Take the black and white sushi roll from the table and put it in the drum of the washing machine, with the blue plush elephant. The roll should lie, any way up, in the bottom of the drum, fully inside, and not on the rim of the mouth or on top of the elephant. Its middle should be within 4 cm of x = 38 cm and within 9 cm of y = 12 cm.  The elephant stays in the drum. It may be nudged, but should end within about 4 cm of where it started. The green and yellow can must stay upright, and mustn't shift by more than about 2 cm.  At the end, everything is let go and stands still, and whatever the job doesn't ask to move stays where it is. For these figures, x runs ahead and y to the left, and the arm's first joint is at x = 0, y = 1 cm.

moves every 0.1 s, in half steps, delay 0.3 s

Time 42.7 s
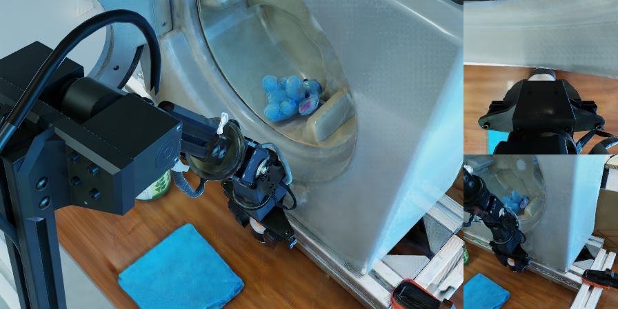C554 R510648337516597518424500565031

R473424573530440480490
R479428580532440481490
R497444585527446483490
R510458593523450486490
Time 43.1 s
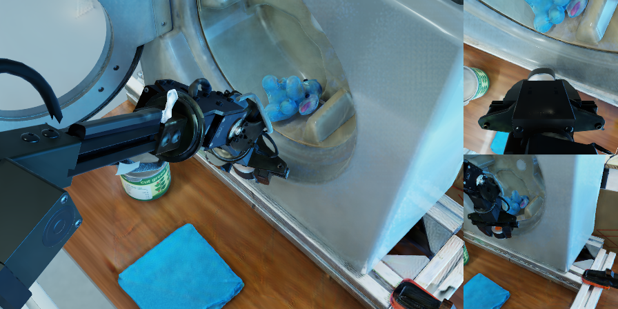C554 R505630348515589544404502529031

R517484591511462493490
R522502583500474500490
R519522565497484503490
R516536547495492503490
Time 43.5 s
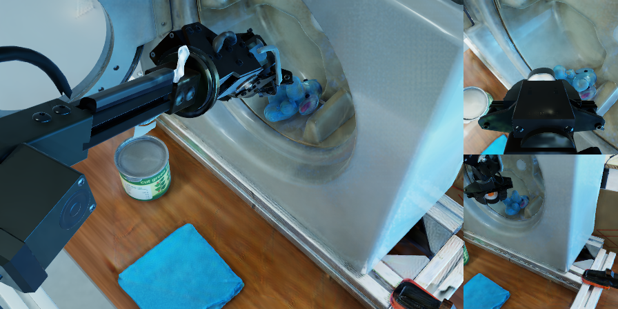C554 R506620367506578562401512495031

R507538527495496503490
R504528515
R500514508
R495504505
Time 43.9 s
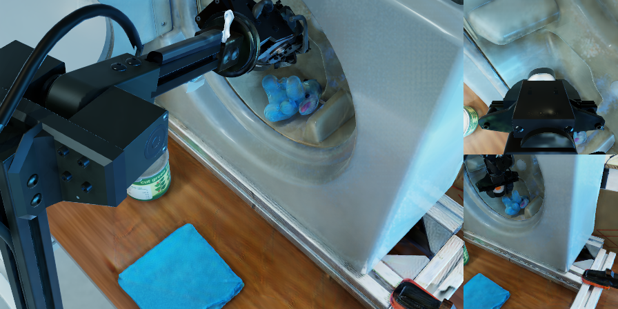C554 R510625376502580560401511488031

R493502504
R494504502
R494504502
R493502504
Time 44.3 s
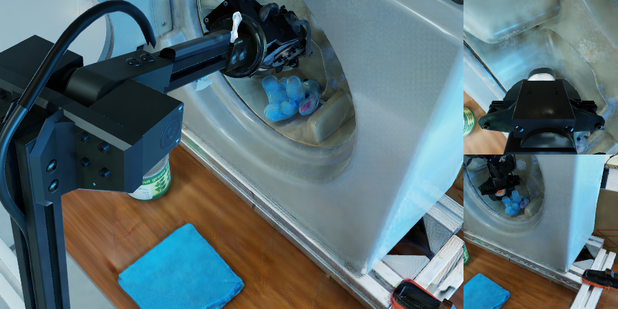C554 R511626377501580560401511487031

R494502502
R496502501
hold
R499502498500500500519
R500502500500500500519
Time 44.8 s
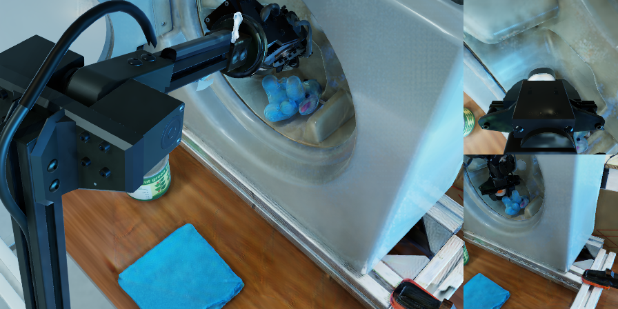C554 R511626377501580560401510488031

R498500501501500502517
hold
hold
hold
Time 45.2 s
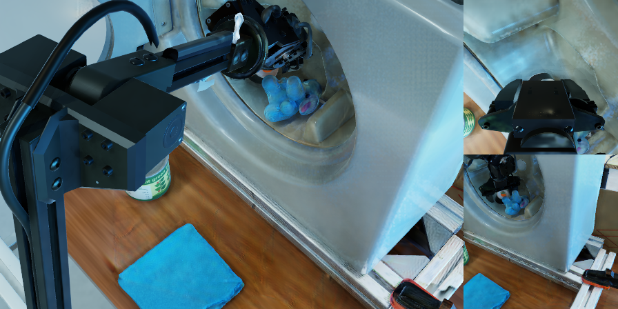C554 R511627377500580560401509488049

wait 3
R489478480
R476456463501502498500
R453450430502506493500
R436458403500508492500
R430476407494504493500
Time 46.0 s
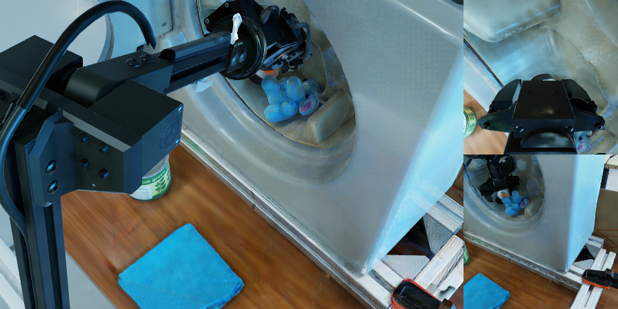C554 R509624375502579561401510489049

R439480423492502494500
R455488446492500494500
R465490462493500496500
R478494481
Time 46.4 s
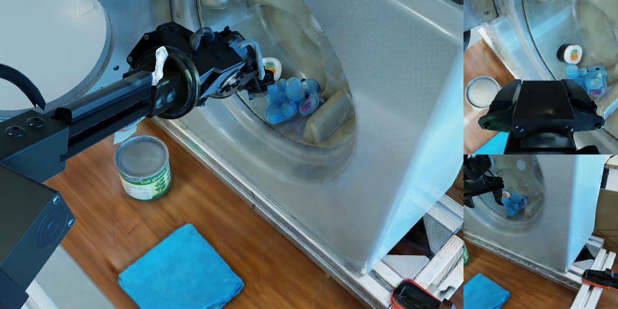C554 R498619356507582556401513494049

R488498493
R495498497
R497498497
R496500499
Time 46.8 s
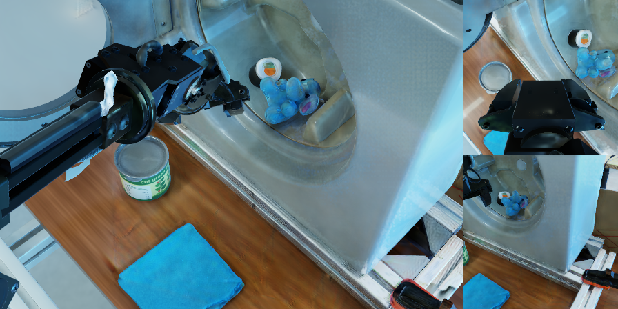C554 R494617352509583555401515494049

hold
hold
hold
hold
hold
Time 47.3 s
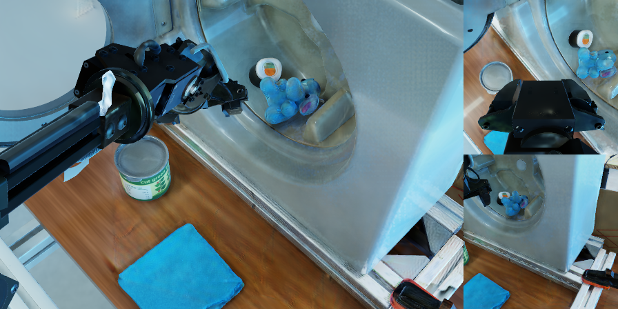C554 R494617352509583555401515494049

hold
hold
hold
hold
